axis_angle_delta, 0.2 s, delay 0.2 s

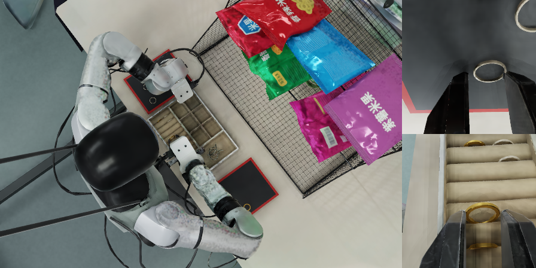R 147 33 28, 6 86 -51, 100 -7 0, 18. L 241 209 16, -1 38 -93, -100 1 2, 18. Camera 74 -173 1220, 12 15 -98, 79 -61 0

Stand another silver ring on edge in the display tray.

right position: 0.0 0.0 -0.1; rotation: -0.99 0.04 -0.10 0.7; gripper: 3.1
left position: 0.0 0.0 0.2; rotation: 0.02 0.00 -1.00 0.3; gripper: 1.3
